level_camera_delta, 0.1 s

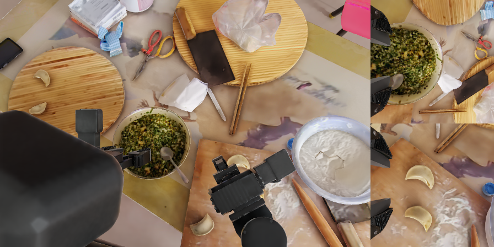R 106 901 260, 5 92 38, 46 32 -83, 51. L -130 849 314, 31 79 53, 95 -27 -15, 51. Camera 995, 0 91 42, 100 0 0

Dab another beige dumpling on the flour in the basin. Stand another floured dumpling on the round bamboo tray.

R506503510495501501501 L522500480501508502501
